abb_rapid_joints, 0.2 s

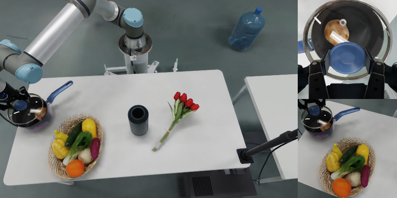R joints 82 -130 -59 -80 90 -68, 736 -239 154, -1 0 -100, 86 -51 -1, 59. Camera 855 470 960, -44 -18 -88, -40 91 1
MoveAbsJ [81.9,-130.5,-59.4,-79.7,90.3,-68.0], vmax, fine, tool0;
g_MoveTo 59.1;

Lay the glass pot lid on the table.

MoveAbsJ [81.9,-130.2,-59.5,-79.6,90.2,-68.0], vmax, fine, tool0;
g_MoveTo 18.8;
